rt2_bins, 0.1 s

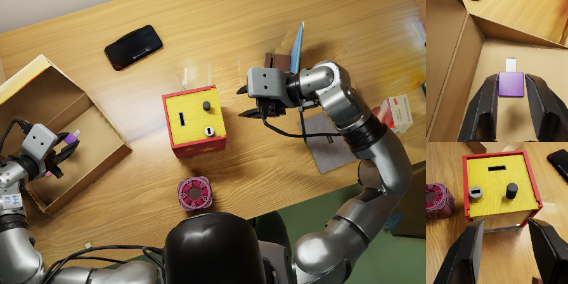R 305 -80 195, 7 78 -62, 100 -10 0, 36. L 315 289 71, 54 -56 -63, -73 -68 -3, 21. Camera 97 10 942, 19 -3 -98, -15 -99 0

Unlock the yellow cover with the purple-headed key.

0 128 128 128 128 128 128 144 130 121 133 135 119 120 255
